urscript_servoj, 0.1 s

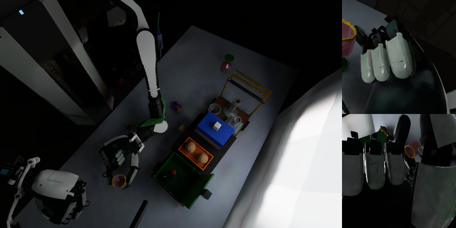R joints -77 -27 36 16 54 -115, 391 -327 150, 25 -24 -94, -71 -71 -1, 25, tips 39 93 67, 40 43 72, 23 74 8, 39 72 -5, 53 72 -17. L joints 39 -120 123 78 -72 123, 414 -180 69, 63 -70 -35, -74 -67 0, 43, tips 29 -107 73, 30 -38 76, 20 -74 9, 32 -73 -5, 47 -73 -20. Camera 578 -108 717, -26 32 -91, 77 63 0
servoj([-1.3366, -0.4648, 0.6366, 0.2833, 0.9345, -2.0076]) # right
rq_move(188) # right
set_thumb([0.039, 0.093, 0.067]) # right
set_index([0.040, 0.043, 0.072]) # right
set_middle([0.023, 0.074, 0.008]) # right
set_ring([0.039, 0.072, -0.005]) # right
set_little([0.053, 0.072, -0.017]) # right
servoj([0.6893, -2.1031, 2.1528, 1.3569, -1.2600, 2.1428]) # left
rq_move(140) # left
set_thumb([0.029, -0.107, 0.073]) # left
set_index([0.030, -0.038, 0.076]) # left
set_middle([0.020, -0.074, 0.009]) # left
set_ring([0.032, -0.073, -0.005]) # left
set_little([0.047, -0.073, -0.020]) # left

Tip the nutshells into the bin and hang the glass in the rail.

rq_move(176) # right
servoj([0.6666, -2.0365, 2.0377, 1.3553, -1.2055, 2.1297]) # left
rq_move(255) # left
